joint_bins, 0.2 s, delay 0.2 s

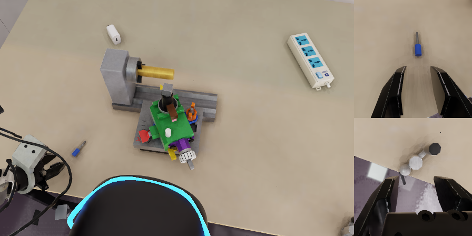R joints 70 -124 -21 31 82 11 53, 210 -391 73, 18 10 -98, 44 -90 -1, 46. L joints 49 77 22 -18 -65 11 -17, 187 300 46, 67 -20 -71, -29 -96 0, 31. Camera 46 -38 710, 44 13 -89, 28 -96 0

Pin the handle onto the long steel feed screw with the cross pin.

176 128 58 138 102 139 127 144 104 124 108 136 132 132 131 94
